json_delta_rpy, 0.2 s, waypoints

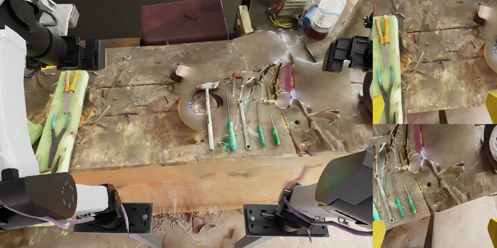R 257 -342 300, 43 -11 -90, -25 -97 0, 94. L 274 270 323, 51 0 -86, -1 -100 -1, 94. Camera -120 -2 710, 51 5 -86, 2 -100 -4

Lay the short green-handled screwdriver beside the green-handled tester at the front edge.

{"done": true}
